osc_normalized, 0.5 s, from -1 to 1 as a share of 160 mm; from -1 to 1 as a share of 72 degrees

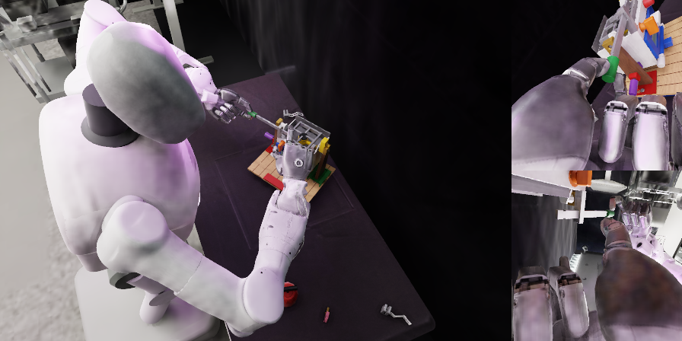R 470 23 239, 31 86 -41, -64 -13 -75, 68, tips -61 -55 199, -58 -135 199, -27 -77 96, -7 -80 91, 11 -88 81. L 427 202 213, 64 -77 -4, -9 -2 -100, 13, tips -45 84 190, -45 106 191, -27 77 97, -6 80 92, 12 87 83. Camera 120 -559 1063, 22 52 -83, 92 -40 -1

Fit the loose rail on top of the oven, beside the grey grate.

[0.000, 0.000, 0.000, 0.000, 0.000, 0.000, -0.49, 0.000, 0.000, 0.000, 0.000, 0.000, 0.000, 0.000, 0.000, 0.000, 0.000, 0.000, 0.000, 0.000, 0.000, 0.000, 0.021, -0.041, 0.001, 0.000, 0.000, 0.000, 1.00, 0.000, 0.000, 0.000, 0.000, 0.000, 0.000, 0.000, 0.000, 0.000, 0.000, 0.000, 0.000, 0.000, 0.000, 0.000]
